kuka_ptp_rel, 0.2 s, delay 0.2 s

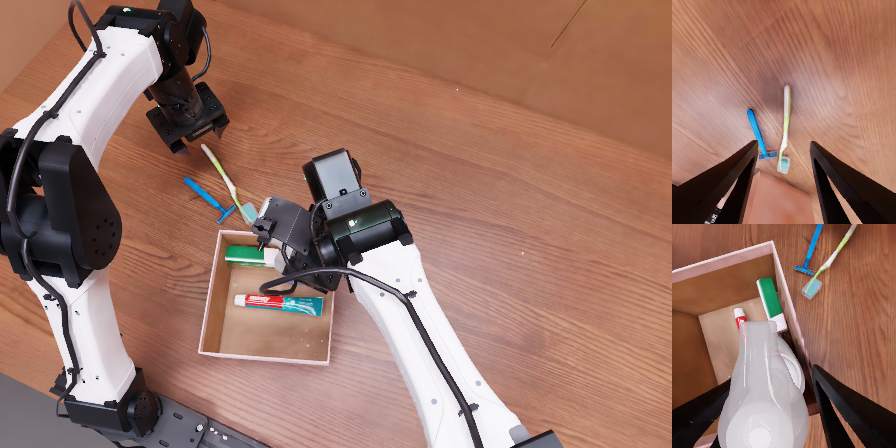R joints 44 118 97 -51 -19 -46, 301 110 117, -1 43 -90, 100 5 1, 58. L joints 15 128 110 -74 0 -45, 416 354 89, -2 -1 -100, 86 -52 -1, 53. Camera 152 -3 760, 31 13 -94, 39 -92 0

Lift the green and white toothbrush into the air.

R: PTP_REL {A1 -1.21, A2 -1.63, A3 3.27, A4 -5.54, A5 -0.14, A6 -0.88}
R: GRIP(58.1)
L: PTP_REL {A1 0.04, A2 1.08, A3 -4.19, A4 5.43, A5 0.11, A6 -0.34}
L: GRIP(38.7)
